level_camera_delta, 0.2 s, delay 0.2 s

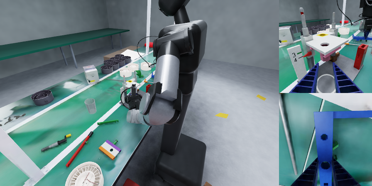R 222 600 1206, 1 100 0, 16 0 99, 28. L -48 514 760, -14 4 99, 99 1 14, 32. Camera 644, 0 56 83, 100 0 0

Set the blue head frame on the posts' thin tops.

R492466490493504496472 L510442477508507504507
